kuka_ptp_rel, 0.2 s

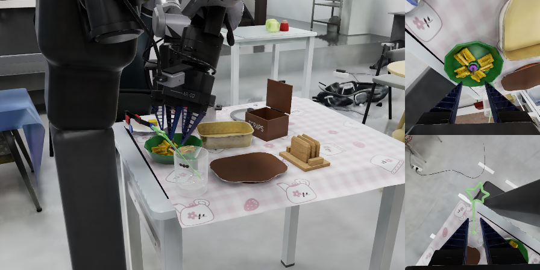R joints -104 -77 102 -145 75 -75 -42, 117 -229 157, -39 -21 -90, -57 82 6, 29. L joints -81 51 -86 -129 -102 -60 112, 188 18 80, -13 -22 -97, 87 -50 0, 56. Camera -142 -1011 495, 35 86 -37, 93 -38 -1

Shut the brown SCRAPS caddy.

R: PTP_REL {A1 -1.31, A2 -0.33, A3 -1.43, A4 0.65, A5 -2.79, A6 -1.30, A7 -0.84}
R: GRIP(29.9)
L: GRIP(56.0)
